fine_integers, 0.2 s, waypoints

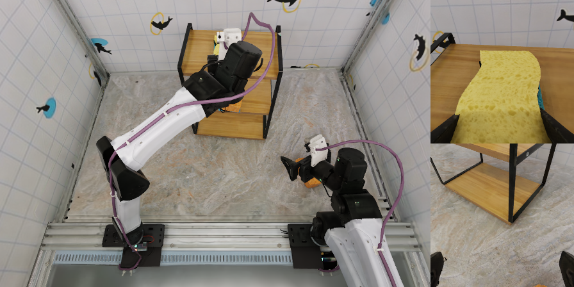R 224 -224 169, 78 46 -42, 51 -86 -1, 95. L 417 -7 380, 95 6 -31, 5 -100 -3, 56. Camera -121 2 845, 49 4 -87, 0 -100 -4
22420,-22448,16880,-23471,-6308,-14889,9513,41675,-669,38041,-24997,-315,-18087,5630

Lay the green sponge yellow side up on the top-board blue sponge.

22439,-22455,16860,-23473,-6307,-14885,9544,41838,-795,38208,-25304,-242,-18301,1646
